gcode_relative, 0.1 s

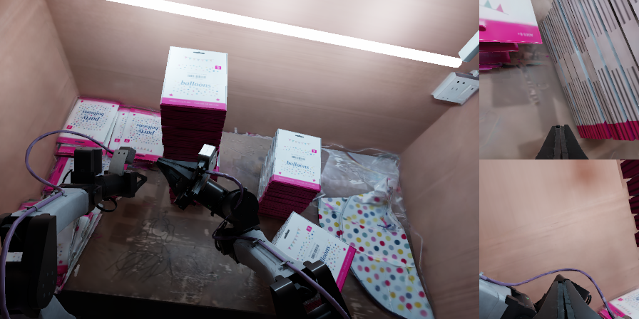R 337 93 342, 30 90 33, 94 -22 -25, 0. L 424 184 94, 59 -53 -61, -24 -83 50, 0. Camera 9 -8 893, 55 -8 -83, 8 -98 15

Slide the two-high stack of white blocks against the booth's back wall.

T1 G91 G1 X2.4 Y-1.6 Z-22.9 A-2.3 B2.5 C-2.1 S0.0
T2 G91 G1 X-7.1 Y-5.2 Z-7.9 A1.9 B-0.9 C-1.9 S0.0
